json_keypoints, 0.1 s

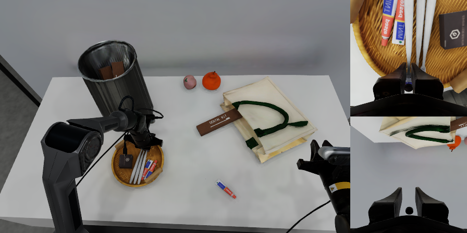R 277 -317 270, 95 -5 -31, 6 100 1, 22. L 358 205 45, 3 -1 -100, 13 99 0, 8. Camera -9 7 851, 54 10 -84, 7 -99 -8
{"right": {"points": [162.8, -311.4, 307.4, 275.4, -338.5, 269.8, 277.8, -296.3, 270.2]}, "left": {"points": [354.1, 206.2, 164.5, 359.9, 219.2, 44.5, 356.1, 191.6, 44.6]}}

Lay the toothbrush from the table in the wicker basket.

{"right": {"points": [162.8, -311.2, 307.5, 275.4, -338.4, 269.9, 277.8, -295.9, 270.2]}, "left": {"points": [355.7, 209.1, 162.1, 361.5, 220.0, 42.2, 358.6, 198.8, 42.1]}}
